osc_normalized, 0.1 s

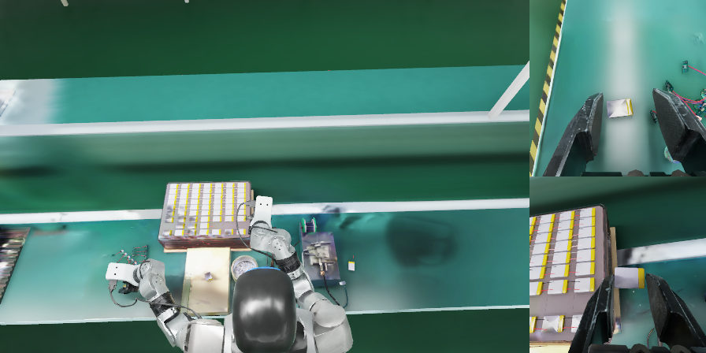R 380 17 147, 76 2 -64, -8 -99 -13, 28. L 202 466 39, -2 76 -65, 100 0 -2, 43. Camera -99 0 1066, 56 0 -83, -2 -100 -2

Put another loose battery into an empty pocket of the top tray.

[-0.034, 0.151, -0.011, -0.033, 0.034, 0.034, 0.59, 0.000, 0.000, 0.000, 0.000, 0.000, 0.000, -0.04]
